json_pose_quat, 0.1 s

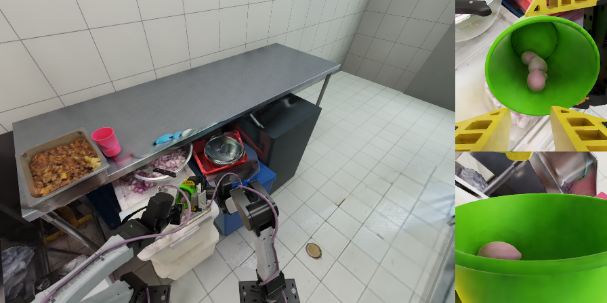R 346 83 140, 5 100 -5, 57 1 82, 90. L 270 111 179, 76 -14 -63, -18 -98 1, 30. Camera -127 -69 877, 70 -4 -71, -5 -100 1
{"right": {"position": [0.346, 0.083, 0.140], "rotation": [0.188, -0.232, -0.686, -0.663], "gripper": 0.090}, "left": {"position": [0.270, 0.111, 0.179], "rotation": [0.042, 0.899, -0.081, 0.428], "gripper": 0.030}}

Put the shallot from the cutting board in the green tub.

{"right": {"position": [0.345, 0.088, 0.141], "rotation": [0.195, -0.247, -0.677, -0.665], "gripper": 0.049}, "left": {"position": [0.253, 0.136, 0.200], "rotation": [0.026, 0.916, -0.065, 0.396]}}
